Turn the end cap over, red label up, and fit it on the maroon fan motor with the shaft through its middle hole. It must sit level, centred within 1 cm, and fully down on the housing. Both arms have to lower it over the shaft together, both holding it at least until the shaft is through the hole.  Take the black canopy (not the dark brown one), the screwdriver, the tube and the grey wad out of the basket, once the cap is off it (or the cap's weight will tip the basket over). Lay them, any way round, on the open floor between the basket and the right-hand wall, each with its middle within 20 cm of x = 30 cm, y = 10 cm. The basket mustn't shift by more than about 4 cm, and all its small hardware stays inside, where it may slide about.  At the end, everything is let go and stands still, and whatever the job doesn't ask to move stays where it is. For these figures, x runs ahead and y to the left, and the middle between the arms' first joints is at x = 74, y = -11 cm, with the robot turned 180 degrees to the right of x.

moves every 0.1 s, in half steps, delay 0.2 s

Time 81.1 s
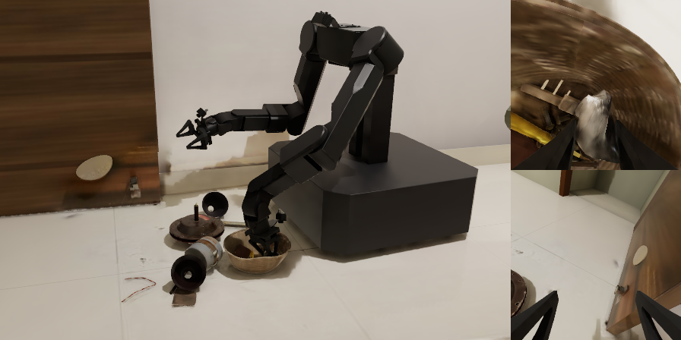C520 R430651745417528452445467576080e536640810 L512714641527596500566481428039e545612626

L485398501503504503490
L485398512505506504490
L480426554512520513490
L475454595520532520490
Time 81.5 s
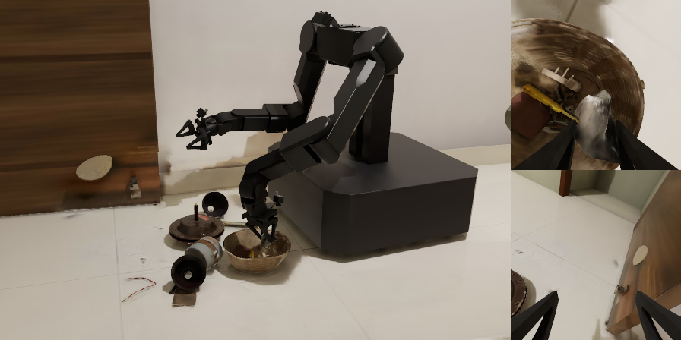C520 R430651745417528452445467576080e536640810 L510698640527596501568482429039e546604619

L479480631526538522490
L479492642528538523490
L478498656530540524490
L477496660529540526490
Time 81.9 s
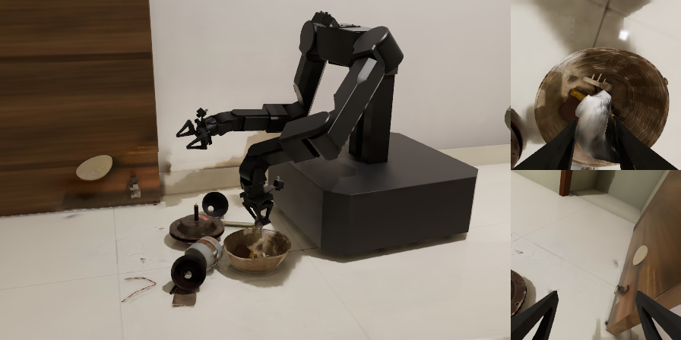C520 R430651745417528452445467576080e536640810 L505690656515598508555499416039e545601617

L476494651527540525490
L480496646527538525490
L479506642523536524490
L486518636523534519490
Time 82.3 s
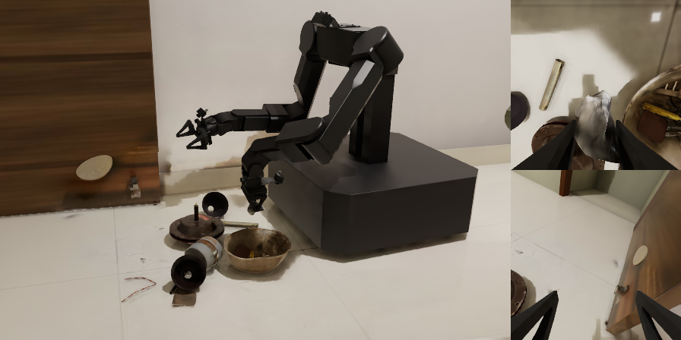C520 R430651745417528452445467576080e536640810 L498690685502596526529525408039e541607625

L484536624517530517490
L481548608513524516490
L483560598510520512490
L483566592508518512490
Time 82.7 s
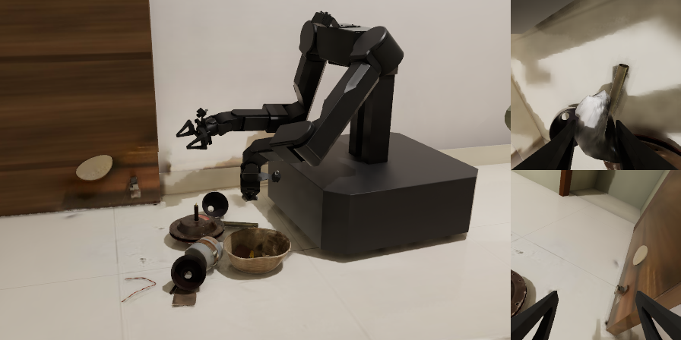C520 R430651745417528452445467576080e536640810 L494693713495590544501544410039e535613638

L483572581505514508490
L483576575504512508490
L483572558502508507490
L487566546500506506490
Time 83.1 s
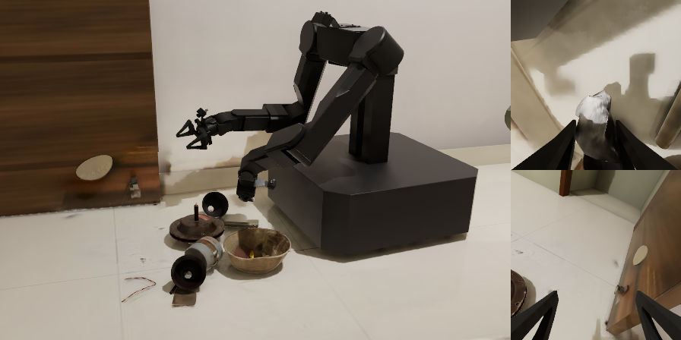C520 R430651745417528452445467576080e536640810 L491703734494584554485552416039e531619655

L489558517497504503490
L494552500494500500490
L494542487494498500490
L499534491494498500490
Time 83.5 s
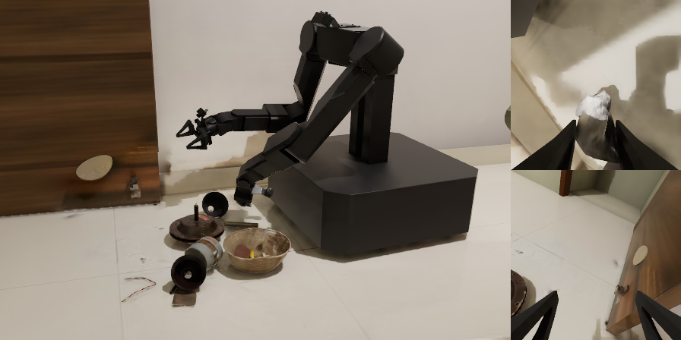C520 R430651745417528452445467576080e536640810 L488713744494582557479555419039e530623672

L501522496
L502510501
hold
hold
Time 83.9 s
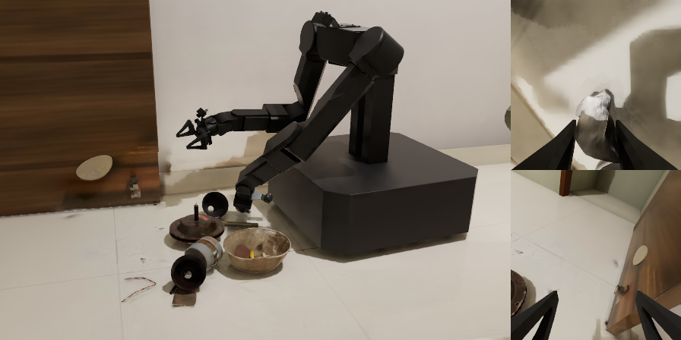C520 R430651745417528452445467576080e536640810 L488718743494583555481554418039e530624676

hold
hold
L502502501497502501520
L502500501499502502520
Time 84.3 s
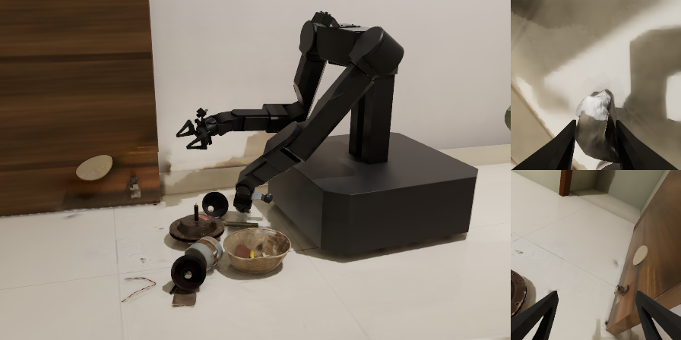C520 R430651745417528452445467576080e536640810 L488718743493583555481553418039e530624677

L501500503499502502517
hold
hold
hold
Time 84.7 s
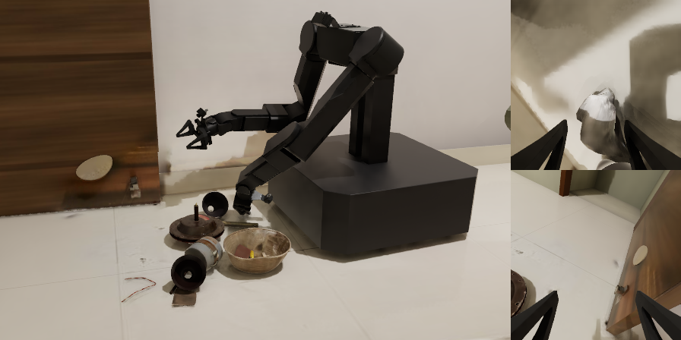C520 R430651745417528452445467576080e536640810 L488718743493583555480553417057e530624677

hold
L503484493
L504470484
L507442470
L496430437
L495426415501490498500
